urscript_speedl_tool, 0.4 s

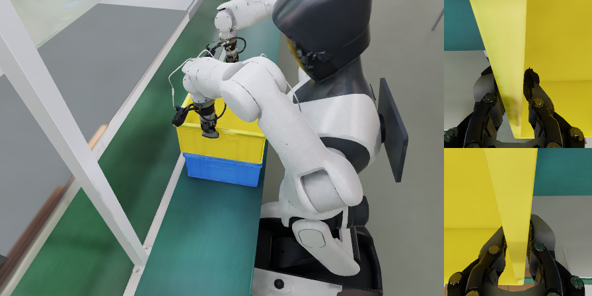R 60 716 1158, 16 99 -4, 20 1 98, 15. L -34 713 718, 15 99 -3, 20 0 98, 13. Camera 1042, 0 74 67, 100 0 0

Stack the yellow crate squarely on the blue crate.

speedl(in_tool([0.001, 0.031, 0.001, 0.01, 0.00, 0.00]), a=5) # right
rq_move(255) # right
speedl(in_tool([0.001, 0.032, 0.001, 0.00, 0.00, 0.00]), a=5) # left
rq_move(255) # left
